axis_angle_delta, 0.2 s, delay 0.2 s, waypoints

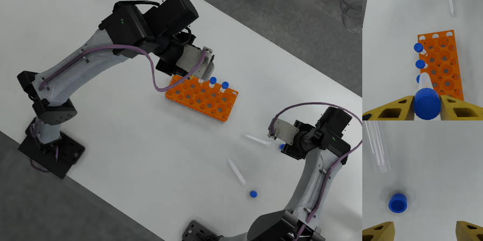R 422 -328 65, 9 5 -99, 99 14 10, 51. L 395 31 265, 16 -56 -81, -99 -11 -13, 20. Camera 211 -50 971, 8 5 -100, 55 -84 0

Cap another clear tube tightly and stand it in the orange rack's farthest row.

right position: -1.7 -1.4 -1.1; rotation: -0.48 0.85 0.24 6.6; gripper: 5.2
left position: 3.1 2.2 -5.4; rotation: 0.49 0.48 0.73 17.9; gripper: 0.8
